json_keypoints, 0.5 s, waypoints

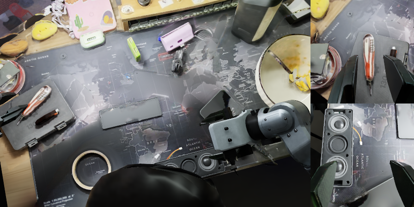R 178 -89 97, -23 61 -75, 93 37 1, 63. L 206 321 98, 58 -42 -69, -58 -81 0, 31. Camera 120 16 727, 19 2 -98, 13 -99 0
{"right": {"points": [206.5, -162.8, 187.4, 139.7, -104.4, 96.5, 216.9, -74.1, 97.2]}, "left": {"points": [135.9, 372.0, 181.0, 190.8, 300.5, 97.7, 220.8, 342.4, 97.5]}}

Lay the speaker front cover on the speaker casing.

{"right": {"points": [256.5, -1.8, 162.8, 189.7, 56.4, 71.8, 267.9, 85.0, 70.7]}, "left": {"points": [135.9, 372.1, 180.9, 190.6, 300.4, 97.6, 221.1, 343.0, 97.4]}}
